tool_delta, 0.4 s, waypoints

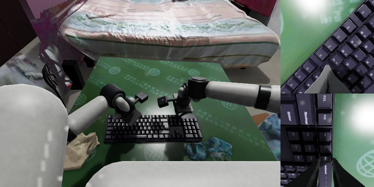R 191 544 392, 0 100 0, -1 0 100, 20. L -25 545 362, 23 94 27, 72 2 -70, 0. Base. Camera 582, 1 72 70, 100 -1 0

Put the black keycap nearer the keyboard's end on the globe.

R500499507500500500495 L490504506499497499500 B500500500
